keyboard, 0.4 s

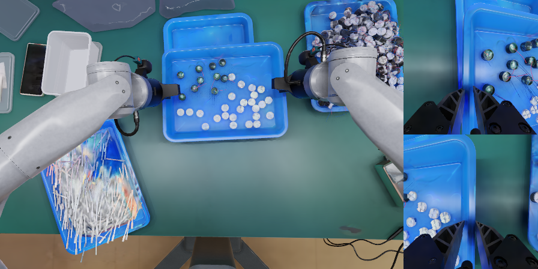R 185 760 191, -26 95 16, 97 26 4, 15. L -122 761 171, 25 95 18, 96 -26 5, 11. Camera 851, -4 100 9, 100 4 0

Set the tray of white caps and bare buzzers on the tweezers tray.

R> a8 f2 w20 j1 x15 L> a8 f1 w20 x11
